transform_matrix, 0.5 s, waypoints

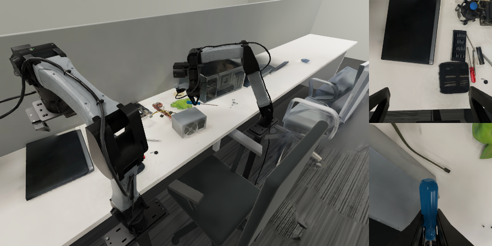R 289 -141 122, -4 -4 -100, 55 -84 1, 16. L 276 440 297, 46 -1 -89, 0 -100 1, 98. Camera -318 469 647, 59 -52 -61, -66 -75 0
right matrix: 0.835 0.549 -0.044 0.289 0.548 -0.836 -0.037 -0.141 -0.057 0.006 -0.998 0.122; gripper: 0.016
left matrix: 0.890 -0.001 0.457 0.276 0.006 -1.000 -0.014 0.440 0.457 0.015 -0.889 0.297; gripper: 0.098

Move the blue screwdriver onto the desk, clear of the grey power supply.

right matrix: 0.963 0.268 -0.021 0.302 0.268 -0.963 -0.005 -0.235 -0.021 -0.001 -1.000 0.086; gripper: 0.000
left matrix: 0.889 -0.001 0.457 0.276 0.006 -1.000 -0.014 0.440 0.457 0.015 -0.889 0.297
